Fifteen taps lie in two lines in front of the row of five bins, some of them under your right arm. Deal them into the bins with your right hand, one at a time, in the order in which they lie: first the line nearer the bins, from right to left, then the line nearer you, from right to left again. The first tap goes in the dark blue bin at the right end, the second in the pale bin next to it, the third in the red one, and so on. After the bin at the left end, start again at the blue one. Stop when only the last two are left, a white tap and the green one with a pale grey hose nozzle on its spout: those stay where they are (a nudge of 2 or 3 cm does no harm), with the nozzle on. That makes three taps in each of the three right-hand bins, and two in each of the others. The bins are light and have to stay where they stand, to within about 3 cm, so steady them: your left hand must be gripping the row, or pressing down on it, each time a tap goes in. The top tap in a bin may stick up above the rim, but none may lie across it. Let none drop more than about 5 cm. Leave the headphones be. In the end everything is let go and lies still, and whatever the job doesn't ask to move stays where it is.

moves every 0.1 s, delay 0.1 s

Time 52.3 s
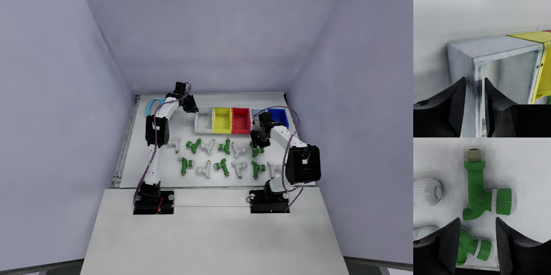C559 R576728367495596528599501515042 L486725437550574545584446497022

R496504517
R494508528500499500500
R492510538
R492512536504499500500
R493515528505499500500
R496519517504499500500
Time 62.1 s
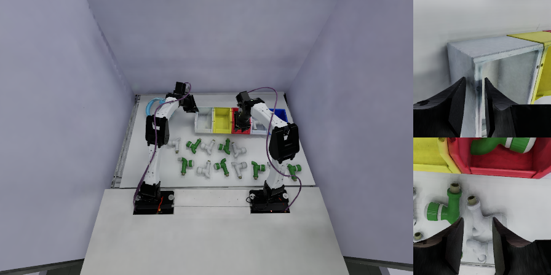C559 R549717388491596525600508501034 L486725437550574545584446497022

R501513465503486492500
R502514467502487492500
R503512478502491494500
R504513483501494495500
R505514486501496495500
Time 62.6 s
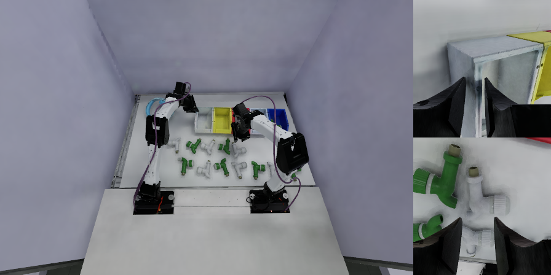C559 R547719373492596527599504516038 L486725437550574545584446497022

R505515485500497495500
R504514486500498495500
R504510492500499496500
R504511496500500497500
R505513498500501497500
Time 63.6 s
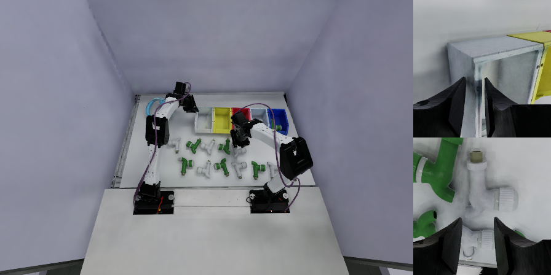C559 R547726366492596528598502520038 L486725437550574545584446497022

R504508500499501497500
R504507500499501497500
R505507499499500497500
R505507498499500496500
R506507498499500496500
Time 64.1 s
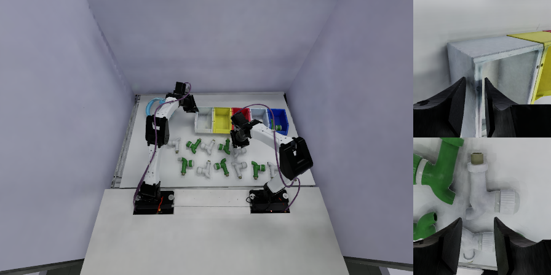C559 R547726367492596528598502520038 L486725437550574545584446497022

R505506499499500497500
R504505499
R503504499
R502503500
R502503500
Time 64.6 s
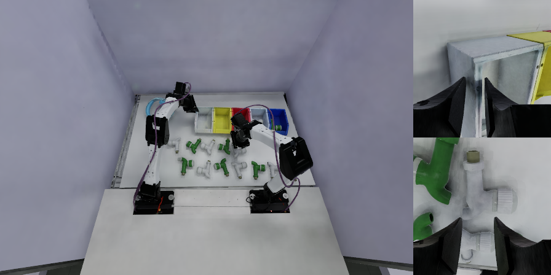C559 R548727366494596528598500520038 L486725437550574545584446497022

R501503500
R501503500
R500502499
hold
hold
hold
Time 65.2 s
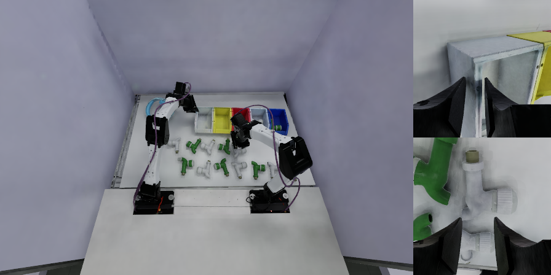C559 R548728366494596528598500520038 L486725437550574545584446497022

R497502508500499500505
R495503516500499500505
R491507527
R487505538503499502500
R488507536505500503500
R490510528506500504500
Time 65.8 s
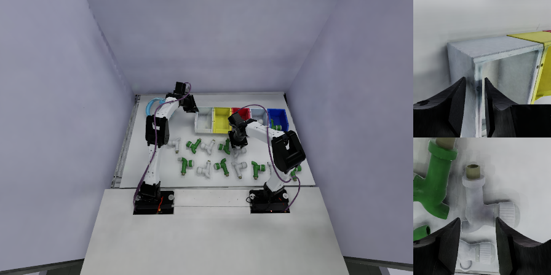C559 R546733370497597524598498521042 L486725437550574545584446497022

R494514517505500503500
R495517512504500503500
R498519506
R500519503500500501500
R500513503
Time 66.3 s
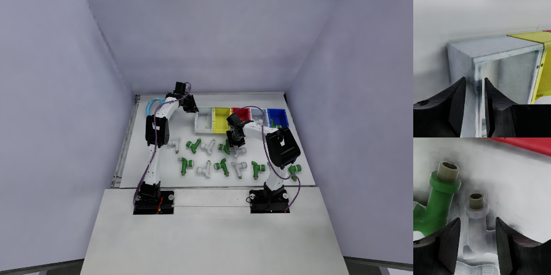C559 R545740374495596527598499521042 L486725437550574545584446497022

R500509503
R500506503501500501468
R500506503501500501468
R501506503500501501477
R501506501500501501488
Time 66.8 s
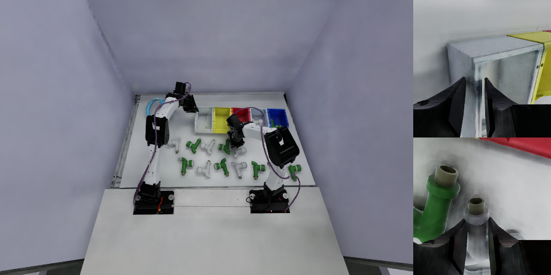C559 R545742375495596527598499521024 L486725437550574545584446497022

R501507501500501501488
R501506501500501501488
R501497501
R500488502
R498478508
R495468514500502502490
R490459525501504503490
R485456532502506505490
R484459532502508506490
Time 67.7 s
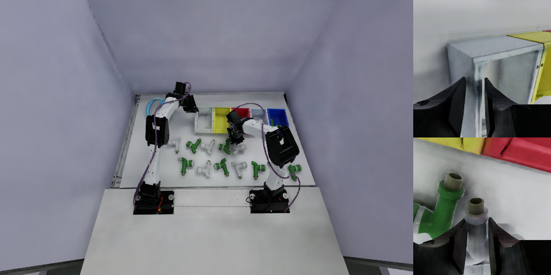C559 R543735380494596529598500520024 L486725437550574545584446497022

R485463529500509507490
R485465528500511508490
R484465530500512509490
R482465531500512509490
R481466532501512510490
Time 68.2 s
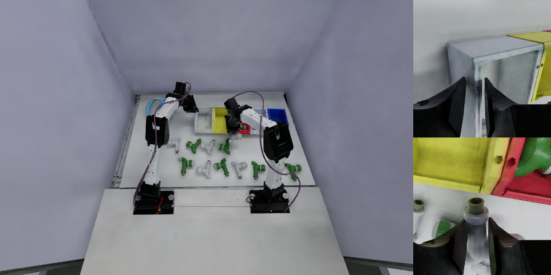C559 R537725394492594534599505511024 L486725437550574545584446497022

R481467532501512510490
R482468532501512510490
R481469533501512510490
R482471532501512510490
R487476521500509508490
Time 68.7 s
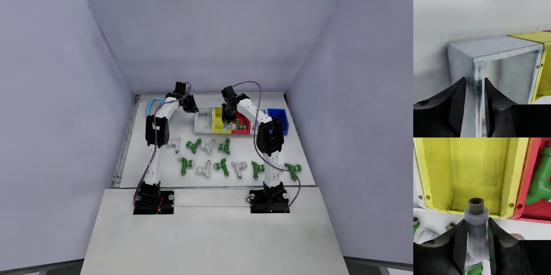C559 R530717409488591539599513500024 L486725437550574545584446497022

R489480516499508507490
R491482513498507506490
R491482515499506506490
R492483513500505506490
R496484505499504505490
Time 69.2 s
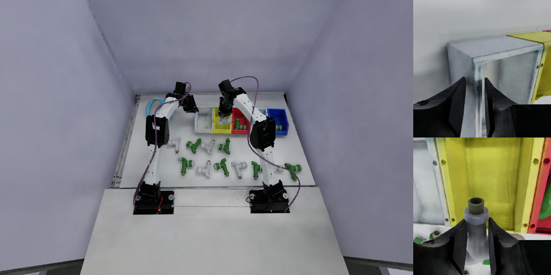C559 R525715418487591540598517493024 L486725437550574545584446497022

R497486503499504505490
R496487503500503505490
R495488505501503505490
R495489507501503505490
R494488508501503505490
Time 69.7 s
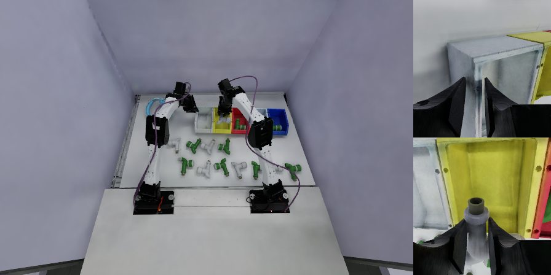C559 R525716420487591539598518491024 L486725437550574545584446497022

R494487509502503505490
R496486505501503505490
R497486501501503504490
R498484500501502504490
R498483501501502504490
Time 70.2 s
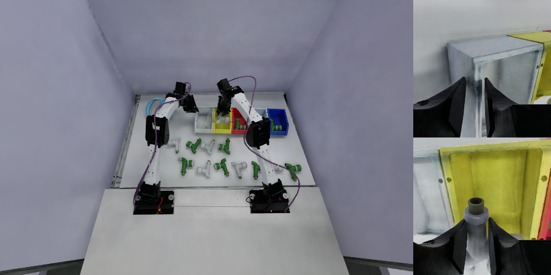C559 R524717422487591540598519489024 L486725437550574545584446497022

R498483500501502504490
R498483501502502504490
R499486500501502504490
R500489499501501503490
R500489499
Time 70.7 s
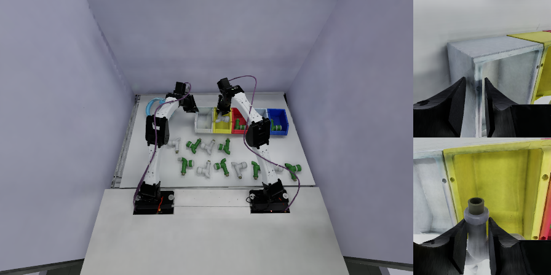C559 R523716422486591540597520488024 L486725437550574545584446497022

R499489500
R499489500
R499489500
R499490500
R500491500
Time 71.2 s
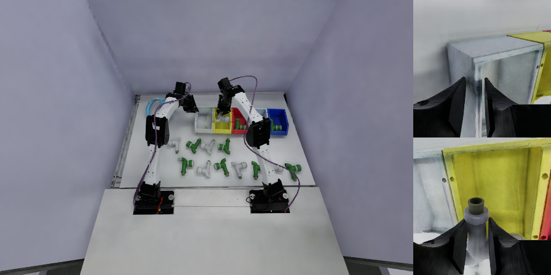C559 R523715422485591540597522487024 L486725437550574545584446497022

R500494500
hold
R500504500
R500507500
R499507500
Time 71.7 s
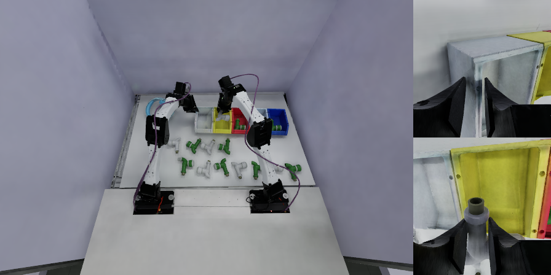C559 R523712423484589542597523488024 L486725437550574545584446497022

R500506500
R500506500
R500506500
R500506500
R500506500
R502510504503504494490
R505514508507508489490
R504525508508507490490
R499527508508505495490
R497526507508503499490
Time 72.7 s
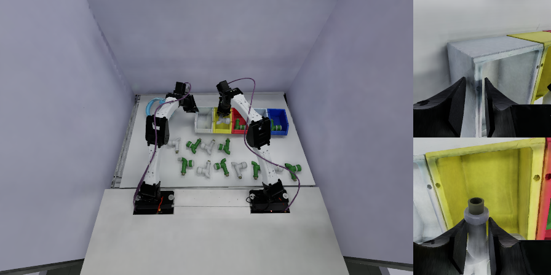C559 R525722422494591540598514484024 L486725437550574545584446497022

R496521512509502501490
R497514513509502501490
R498512510508502501490
R499507508506502500490
R500505506505502500490
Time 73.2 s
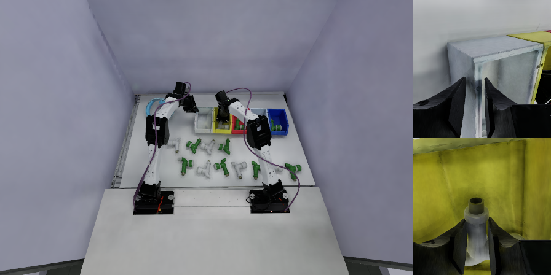C559 R526737420495591541598513484024 L486725437550574545584446497022

R499496506505502500514
R499495505504502500512
R499495505504502500510
R500493504503502499500
R500493503503502499500
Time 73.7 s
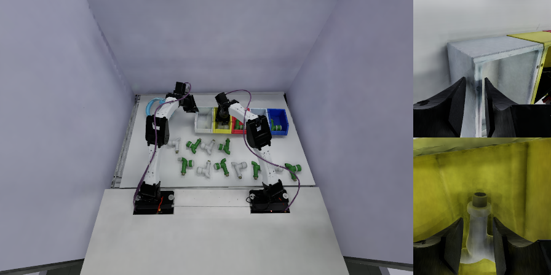C559 R525739421494590542598514484035 L486725437550574545584446497022

R500493503503502499500
R500484503503501499500
R500475502
R499461501
R499448500
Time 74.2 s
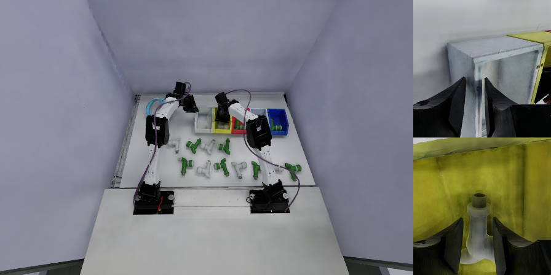C559 R526738422496590544598513483035 L486725437550574545584446497022

R500448495
R502456487
R506469472496500498500
R507478464494501497500
R509488455492501495500
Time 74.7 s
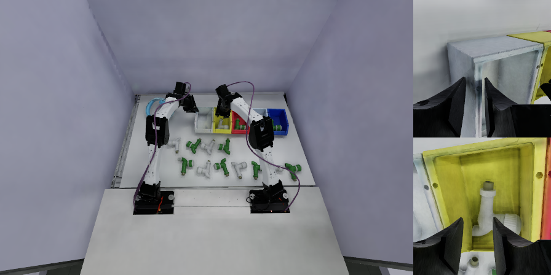C559 R525721421494588547597515484035 L486725437550574545584446497022

R510495450490501494500
R511500449490501494500
R511502450490501494500
R512504450490502494505
R512504452490502494505
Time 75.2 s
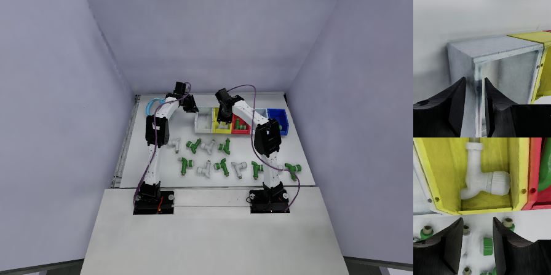C559 R527718404498592540598509482035 L486725437550574545584446497022

R512506452490502494508
R512509451490501493505
R513512450491501493506
R512512453492501494500
R510510465493502495500
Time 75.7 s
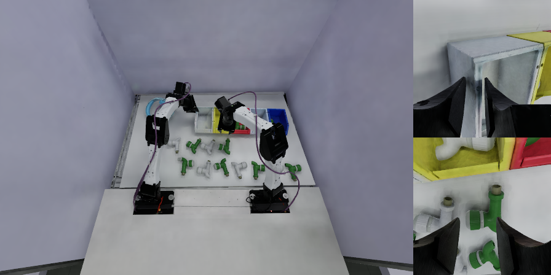C559 R530719387503595532598503482044 L486725437550574545584446497022

R509510473495502496500
R508512478497502497500
R509515476497501497500
R506512480498501498500
R503507489
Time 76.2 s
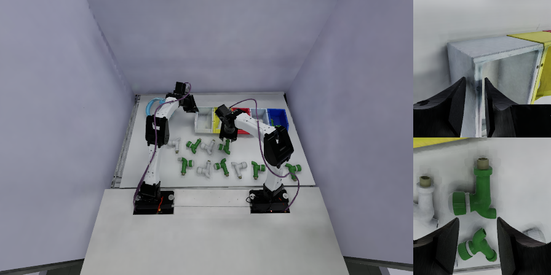C559 R532723376506596527598500481045 L486725437550574545584446497022

R502507494
R503509495
R504512494498500497500
R504513493498500497500
R503513493
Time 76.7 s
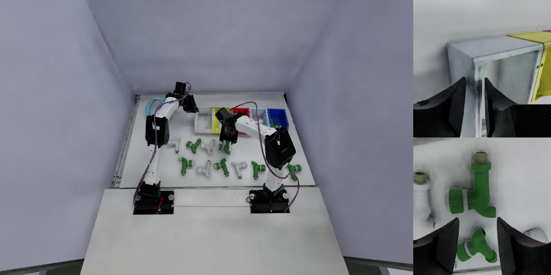C559 R532725374505596528598500480045 L486725437550574545584446497022

R503513494
R503509495
R503505497
R503504497
R504504496
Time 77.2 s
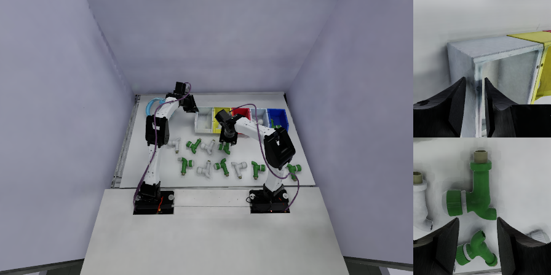C559 R532727373505596528598500480045 L486725437550574545584446497022

R504504496498500498500
R504504496498500498500
R503503496
R503503497
R502502497
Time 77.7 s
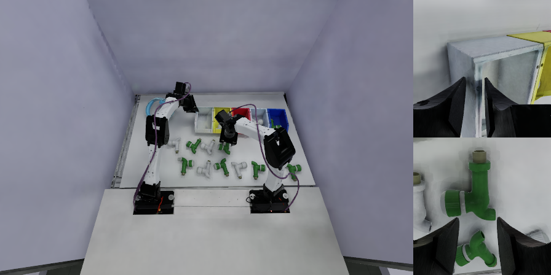C559 R532727373506596528598500480045 L486725437550574545584446497022

R502502497
R502502498
R501502498
R501501499
hold
hold
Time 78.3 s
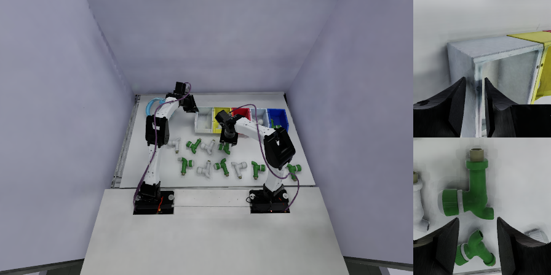C559 R533728372507596527598499480045 L486725437550574545584446497022

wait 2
R501503508
R502505516
R503510527
R503513538502499501500
R501516536503499502500
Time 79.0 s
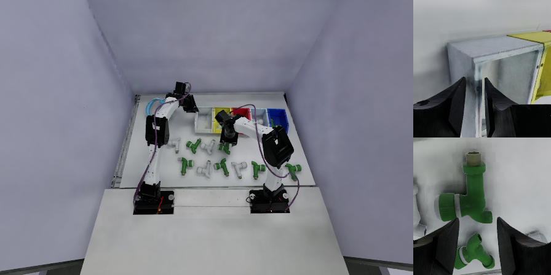C559 R534730374509596525598496479045 L486725437550574545584446497022

R497519529504499503500
R493521519504498503500
R493524514504498503500
R496524509502498502500
R498523506
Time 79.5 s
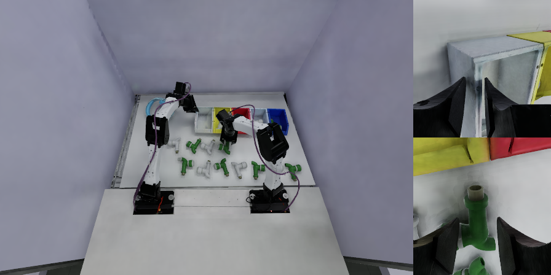C559 R535738380509596527597497478045 L486725437550574545584446497022

R498518506
R498515505
R499511504500498501465
R499509504500498501465
R500509503500498501474
